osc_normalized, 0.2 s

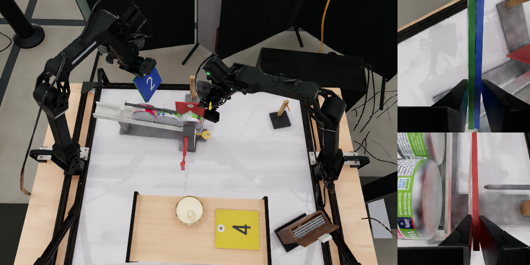R 208 -1 148, 3 56 -83, 100 -6 -1, 5. L 286 218 215, -3 -24 -97, -42 -88 23, 10. Camera -303 12 1066, 40 -1 -92, 2 -100 1

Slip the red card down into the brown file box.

[-0.054, -0.019, 0.008, -0.018, -0.014, -0.009, 1.00, 0.000, -0.002, 0.000, 0.006, 0.062, 0.221, 1.00]
